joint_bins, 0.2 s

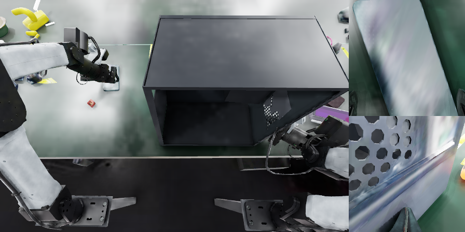R joints -28 94 16 39 -64 -33, 300 -298 63, 72 64 -28, 65 -76 -5, 0. L joints 2 122 88 -31 6 7, 497 314 33, 41 -9 -91, -11 -99 4, 96. Camera 54 6 554, 45 1 -89, 2 -100 0

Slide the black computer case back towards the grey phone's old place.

129 128 127 132 130 131 0 133 105 99 148 144 141 251
